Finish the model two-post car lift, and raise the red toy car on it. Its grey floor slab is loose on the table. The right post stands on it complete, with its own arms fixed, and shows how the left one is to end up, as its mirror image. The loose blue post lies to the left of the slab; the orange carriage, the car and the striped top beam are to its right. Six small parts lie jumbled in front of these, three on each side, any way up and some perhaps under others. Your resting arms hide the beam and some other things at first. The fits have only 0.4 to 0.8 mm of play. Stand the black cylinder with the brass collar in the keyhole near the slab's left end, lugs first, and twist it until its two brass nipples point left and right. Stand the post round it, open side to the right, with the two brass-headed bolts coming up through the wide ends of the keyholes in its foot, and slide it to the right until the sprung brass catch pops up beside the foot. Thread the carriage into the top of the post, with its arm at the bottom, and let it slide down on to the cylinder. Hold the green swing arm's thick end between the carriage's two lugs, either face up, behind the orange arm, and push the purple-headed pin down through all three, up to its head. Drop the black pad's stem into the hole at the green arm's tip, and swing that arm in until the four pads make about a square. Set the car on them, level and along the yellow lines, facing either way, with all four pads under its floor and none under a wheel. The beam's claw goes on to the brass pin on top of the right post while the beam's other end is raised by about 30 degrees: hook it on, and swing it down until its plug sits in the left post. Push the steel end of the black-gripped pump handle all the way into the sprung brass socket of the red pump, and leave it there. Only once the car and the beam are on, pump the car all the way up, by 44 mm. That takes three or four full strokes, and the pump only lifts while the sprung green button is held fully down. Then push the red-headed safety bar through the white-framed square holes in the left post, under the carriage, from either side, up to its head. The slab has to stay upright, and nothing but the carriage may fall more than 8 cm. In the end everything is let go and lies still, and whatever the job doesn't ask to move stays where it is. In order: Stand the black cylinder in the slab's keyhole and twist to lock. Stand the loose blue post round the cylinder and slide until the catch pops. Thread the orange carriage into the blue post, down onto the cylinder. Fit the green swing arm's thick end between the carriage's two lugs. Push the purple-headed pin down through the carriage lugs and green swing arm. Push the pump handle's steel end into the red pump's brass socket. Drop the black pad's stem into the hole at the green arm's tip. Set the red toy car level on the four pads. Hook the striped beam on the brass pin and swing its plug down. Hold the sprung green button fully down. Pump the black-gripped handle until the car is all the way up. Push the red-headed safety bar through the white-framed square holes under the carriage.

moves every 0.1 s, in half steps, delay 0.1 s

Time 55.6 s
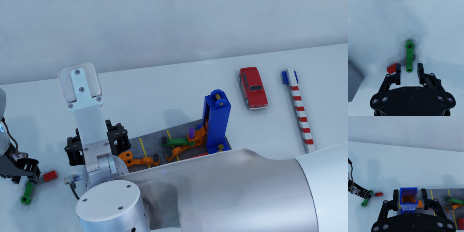C556 R467625327473557577595500533039e565574285 L426676326504600501401504510028e426576255

R526444459 L500532498
R537450461 L498520498
R545452463e539424490 L498514500
R531464480 L498510500
R543486493 L498504500498502500472
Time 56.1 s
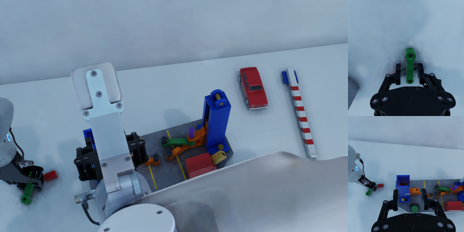C556 R475614318472557577594501533039e573564284 L426681326504600500401504510028e427580256

R562506496 L498502500500502500472
R577510497 L498502500500500500483
R552506497 L500502498500498500491
R548514505498494489500 L498502498500498500491
R553524510496486481500e553480491 L498502498498500500491
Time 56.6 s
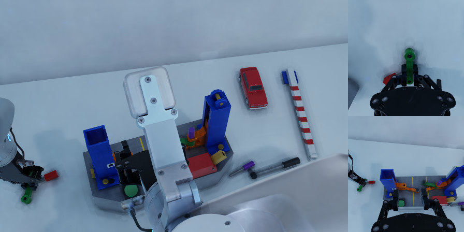C556 R488616316472558577594500534039e583561284 L426681326504600501401504511010e427580256

R558528517491484475500e558478488
R551524518490480471500
R547524517490478471495
R551526518492478472495
R552530514492478474494 L501482496
